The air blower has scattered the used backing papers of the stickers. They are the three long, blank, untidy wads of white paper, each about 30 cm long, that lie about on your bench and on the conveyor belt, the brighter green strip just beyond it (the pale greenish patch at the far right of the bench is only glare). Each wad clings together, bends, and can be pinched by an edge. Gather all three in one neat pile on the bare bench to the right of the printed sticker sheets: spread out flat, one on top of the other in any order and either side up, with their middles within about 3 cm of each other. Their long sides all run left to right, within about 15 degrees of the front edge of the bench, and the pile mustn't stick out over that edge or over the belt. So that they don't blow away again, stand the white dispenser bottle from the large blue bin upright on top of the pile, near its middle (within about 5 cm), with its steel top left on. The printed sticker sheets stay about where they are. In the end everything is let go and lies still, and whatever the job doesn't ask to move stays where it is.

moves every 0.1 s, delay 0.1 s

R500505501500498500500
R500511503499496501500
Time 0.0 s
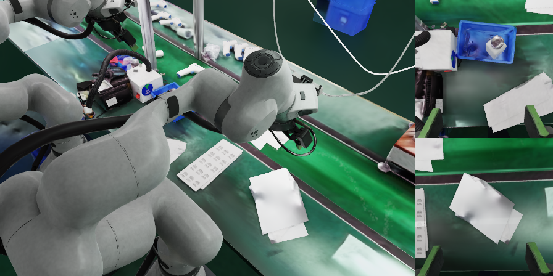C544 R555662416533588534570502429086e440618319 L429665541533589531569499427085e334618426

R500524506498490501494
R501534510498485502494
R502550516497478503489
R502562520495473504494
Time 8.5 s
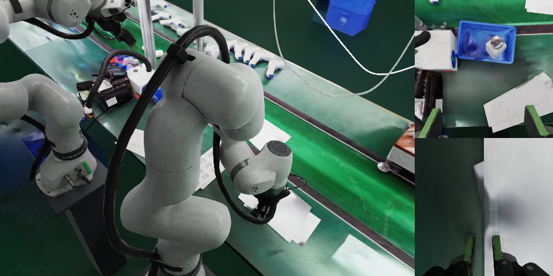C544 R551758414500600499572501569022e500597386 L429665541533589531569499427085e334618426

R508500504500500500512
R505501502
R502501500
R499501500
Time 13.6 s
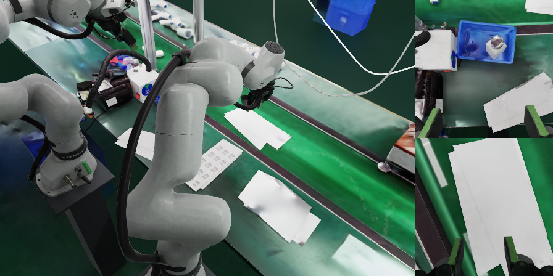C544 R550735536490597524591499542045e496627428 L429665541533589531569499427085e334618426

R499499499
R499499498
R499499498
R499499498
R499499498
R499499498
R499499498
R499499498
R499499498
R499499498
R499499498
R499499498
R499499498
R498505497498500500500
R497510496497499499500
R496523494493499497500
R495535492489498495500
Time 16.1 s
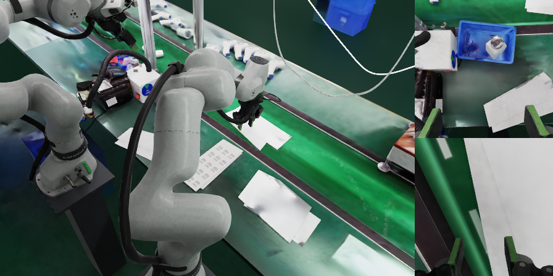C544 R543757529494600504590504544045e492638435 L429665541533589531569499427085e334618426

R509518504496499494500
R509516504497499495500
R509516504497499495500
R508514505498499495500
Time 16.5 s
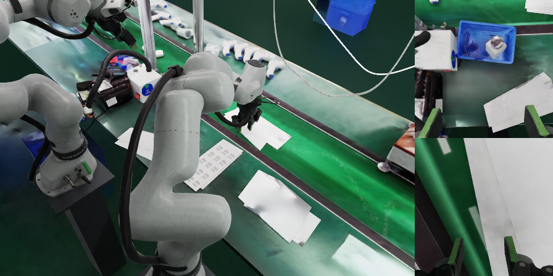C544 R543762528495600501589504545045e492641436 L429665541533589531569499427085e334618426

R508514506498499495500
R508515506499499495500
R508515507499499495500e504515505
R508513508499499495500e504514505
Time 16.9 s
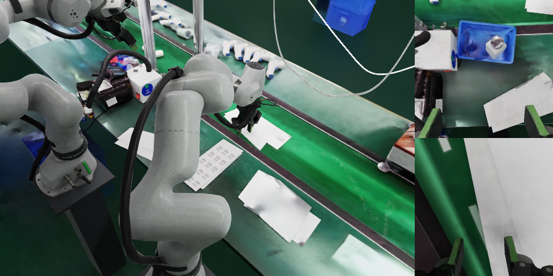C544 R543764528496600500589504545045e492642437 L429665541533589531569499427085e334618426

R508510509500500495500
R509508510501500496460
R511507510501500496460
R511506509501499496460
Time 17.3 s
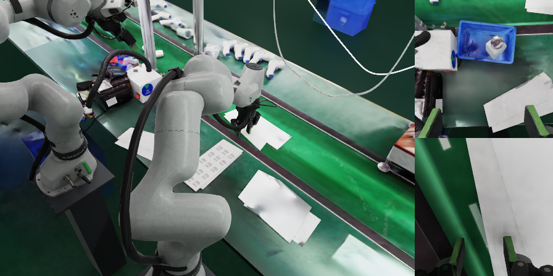C544 R542765527496600499589504545038e492643437 L429665541533589531569499427085e334618426

R511506509501499496467
R508506508500499497476
R505506506500500498485
R503504504500500498492
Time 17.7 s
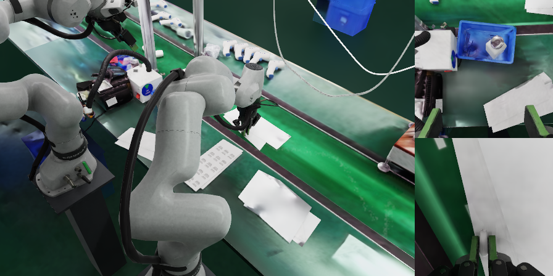C544 R544766529499600500589501545009e493644438 L429665541533589531569499427085e334618426

R501503502500500499492
R501503500500500499492
R500503500
R500503499
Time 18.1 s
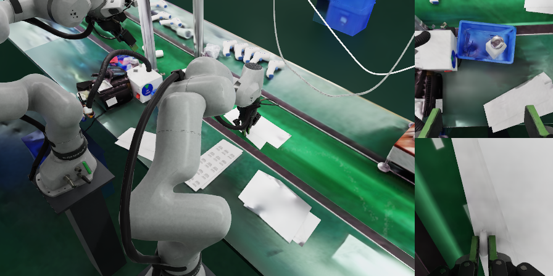C544 R545766530500600500589500545009e493645438 L429665541533589531569499427085e334618426

R500503499
R500502499
R500502499
R500502499
R500502499
R500502499
R500502499
R500502499
R500502499
R500502499
R501496500
R502490500
R503474501
R505459501
R506439500
R505424497
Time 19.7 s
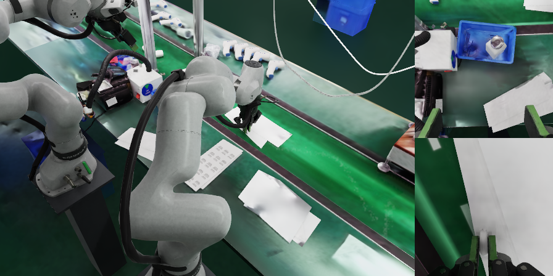C544 R546763532502600501589498545009e493644438 L429665541533589531569499427085e334618426

R506415490
R506411485498500502492
R510412474498500502492
R513415465497500502492e503447466
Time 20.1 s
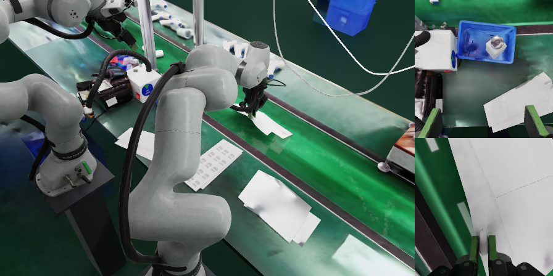C544 R550745534503600502589497545009e494637434 L429665541533589531569499427085e334618426

R519421451497499503492e505444460
R522427439497499504492
R527442425498499505492
R528454415498497505492
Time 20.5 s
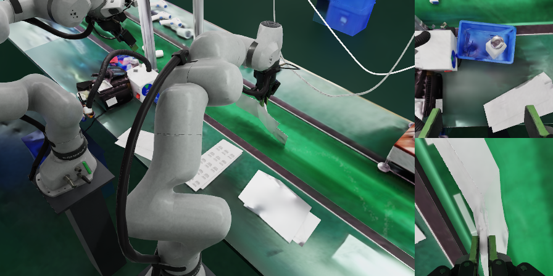C544 R561720526505600502589495545009e496624426 L429665541533589531569499427085e334618426

R528474407498496506492
R526489404498495506492
R524501404499494506492
R523507406501494505492
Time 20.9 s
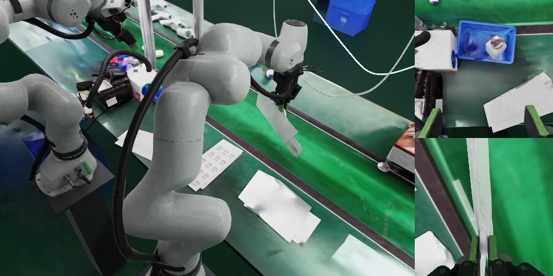C544 R576712504504600499589496545009e499614416 L429665541533589531569499427085e334618426

R513509405501494505492
R503509404502494504492
R484506405502495504492e495459429
R467504406503495505492e491457419
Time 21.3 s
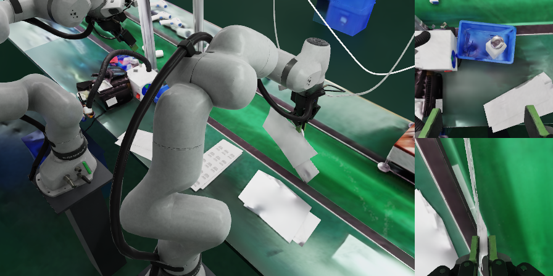C544 R588716479505600497588497547009e502607406 L429665541533589531569499427085e334618426

R452502409504496505492
R442500412505496506492
R436500413505496506492
R435502413505498506492
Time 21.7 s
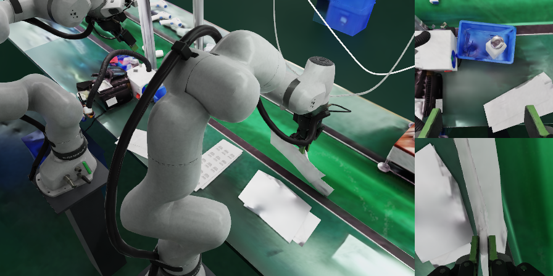C544 R585718455505600495587498549009e501598389 L429665541533589531569499427085e334618426

R433511420505498505492
R431520427506499505492
R430533441506499505492
R432542452506499505492
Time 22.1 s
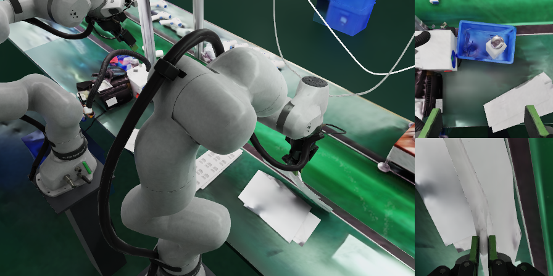C544 R575720433505600496587498549009e497593368 L429665541533589531569499427085e334618426

R438549462505498505492
R444554467504498504492
R452556472503499504492
R458558475502499504492
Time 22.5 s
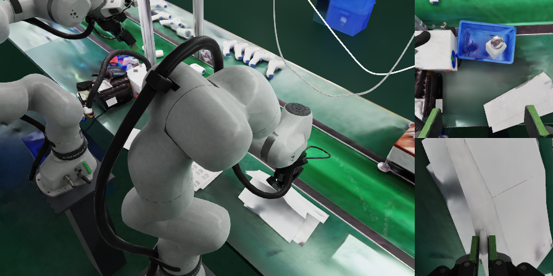C544 R563733423504600499587497550009e496593362 L429665541533589531569499427085e334618426

R465559478501499504492
R469559482500499504492
R475550486499498504492
R481542488498498503492
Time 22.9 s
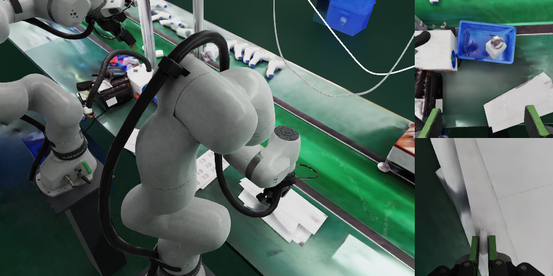C544 R556748419502600502587497549009e499594372 L429665541533589531569499427085e334618426

R485527489498498502492
R487516491499498502492
R489507493500498502530
R488503494501499503530
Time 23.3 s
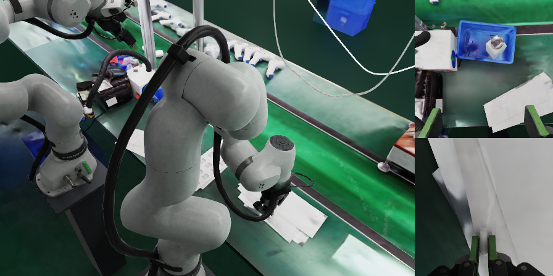C544 R555756417503600499587498549009e500597385 L429665541533589531569499427085e334618426

R487501494501499503529
R487501494501499503521
R486501494501499503512
R487501495
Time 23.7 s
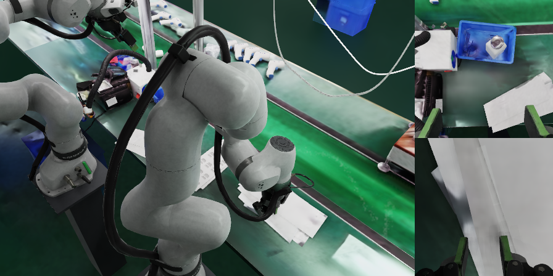C544 R555756417502600500587498550037e500597386 L429665541533589531569499427085e334618426

R489500497
R493498500
R496497501
R498497501
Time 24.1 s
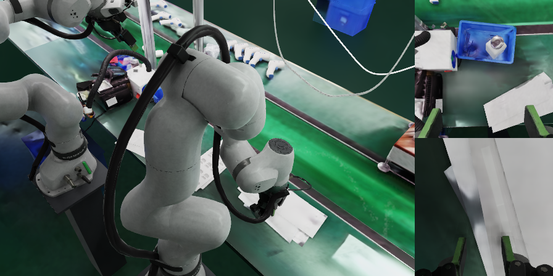C544 R553757415501600500586500551038e500597385 L429665541533589531569499427085e334618426

R499498501
hold
hold
R501500498
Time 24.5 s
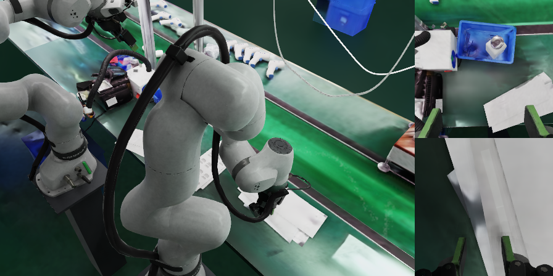C544 R552756416500600501586499551038e500596384 L429665541533589531569499427085e334618426

R502501498
R502500499
hold
hold
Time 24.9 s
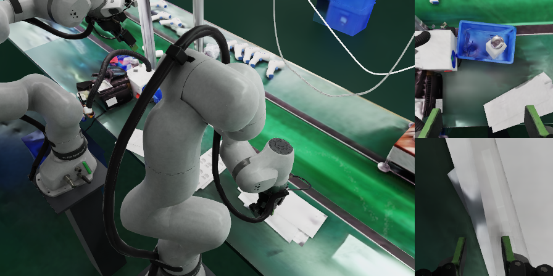C544 R552756416500600501587500550038e500596384 L429665541533589531569499427085e334618426

hold
hold
hold
hold
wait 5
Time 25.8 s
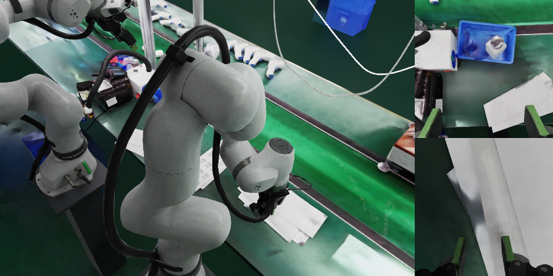C544 R552756416500600501586500551038e500596384 L429665541533589531569499427085e334618426

hold
hold
R500495499
R500488499
R499471500
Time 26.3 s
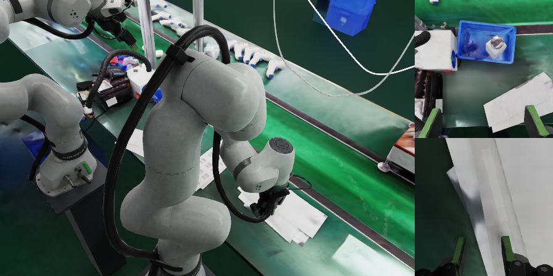C544 R553756415500600500586500552038e500596382 L429665541533589531569499427085e334618426

R497455503
R484438512503501501500e481489391
R473426521506500501500
R453438536508498502500
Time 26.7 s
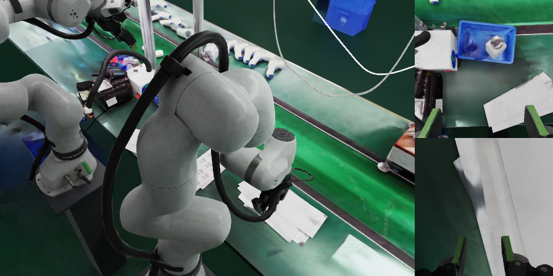C544 R552746415500600495585502553038e499593368 L429665541533589531569499427085e334618426

R436455548509495502500
R422475553508493503500
R415489554506491503500
R412496554505492504500
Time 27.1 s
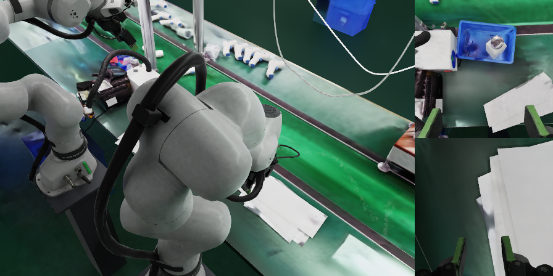C544 R537732428499600502581499558038e494593348 L429665541533589531569499427085e334618426

R414497555505492504500
R416497556505492504500
R418498557505492504500
R421499559505492504505
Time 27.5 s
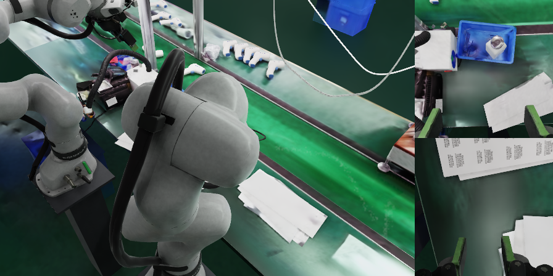C544 R512730443495600506575500566038e494593350 L429665541533589531569499427085e334618426

R423500561505492503505
R425501562504493503505
R425502562503493502500
R424503563503492502500
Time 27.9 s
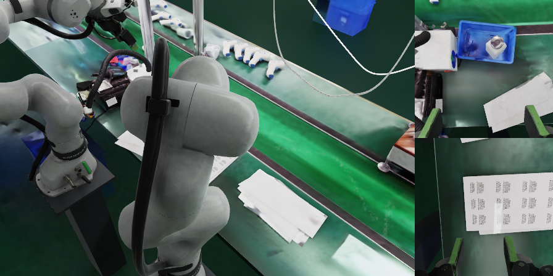C544 R489728458489599509568501574044e493592360 L429665541533589531569499427085e334618426

R424504564504492502500
R424505565504491502500
R424506565504491502500
R425507564504490503500
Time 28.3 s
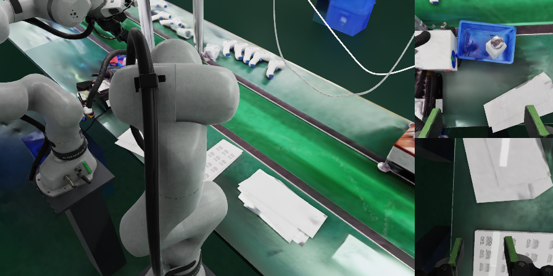C544 R466726474485598511561501579044e486593374 L429665541533589531569499427085e334618426

R425507563503490503500
R434508556502491503500
R441509549501492503500
R454509538501494503500
